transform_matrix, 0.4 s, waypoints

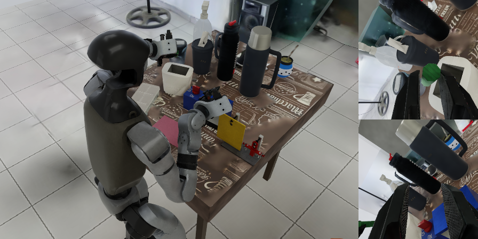R 326 -58 227, 96 29 -1, 16 -56 -81, 29. L 343 199 241, 90 3 -43, -34 -59 -74, 16. Camera -240 -574 864, 43 56 -71, 79 -61 0
right matrix: 0.236 0.164 0.958 0.326 -0.774 -0.564 0.287 -0.058 0.588 -0.809 -0.006 0.227; gripper: 0.029
left matrix: 0.273 -0.337 0.901 0.343 -0.811 -0.585 0.027 0.199 0.518 -0.738 -0.433 0.241; gripper: 0.016

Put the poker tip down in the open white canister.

right matrix: 0.237 0.165 0.957 0.326 -0.774 -0.564 0.289 -0.057 0.588 -0.809 -0.006 0.227; gripper: 0.030
left matrix: 0.450 -0.434 0.780 0.358 -0.511 -0.842 -0.174 0.243 0.733 -0.320 -0.601 0.255; gripper: 0.000
